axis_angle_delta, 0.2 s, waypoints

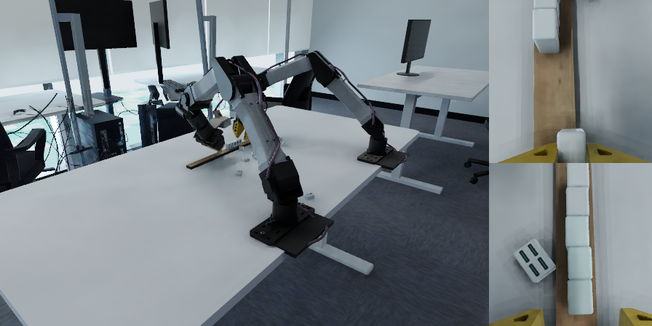R 453 -52 42, -1 59 -81, 100 2 1, 37. L 436 101 39, 0 -59 -81, -100 0 1, 11. Camera -396 932 476, 60 -70 -39, -76 -65 0

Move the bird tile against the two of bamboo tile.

right position: 0.3 -4.9 1.8; rotation: 0.26 -0.97 -0.03 1.5; gripper: 3.8
left position: 1.1 -3.1 1.1; rotation: -0.01 -0.64 0.77 2.5; gripper: 0.5
